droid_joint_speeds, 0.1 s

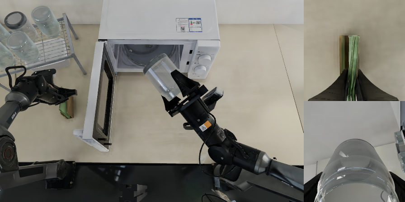R joints 58 50 -20 29 -44 82, 212 -85 361, 75 62 22, -5 39 -92, 74. L joints 4 84 -44 1 43 -5, 272 326 101, 19 4 -98, 18 -98 0, 7. Camera -47 -48 866, 38 2 -93, 1 -100 -2

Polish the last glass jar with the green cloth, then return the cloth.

[0.00, 0.00, 0.00, 0.00, 0.00, 0.00, 0.67, 0.00, 0.04, 0.05, 0.00, -0.09, 0.00, 1.00]
